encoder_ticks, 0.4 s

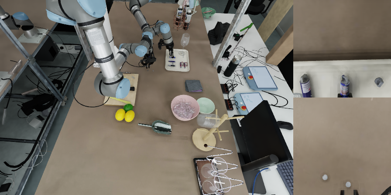R joints 25 -60 100 -89 105 -218, 367 -135 43, 0 0 -100, -94 -33 0, 18. L joints -33 -143 -64 -114 -94 115, 597 44 23, 34 -1 -94, 6 100 0, 12. Camera 417 -1132 1011, -3 57 -82, 100 6 0
2333,1368,3185,1040,3241,-427,18,1675,424,1315,753,979,3361,12

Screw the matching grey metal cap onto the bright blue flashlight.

2333,1368,3185,1040,3241,-427,18,1678,424,1315,753,981,3359,24
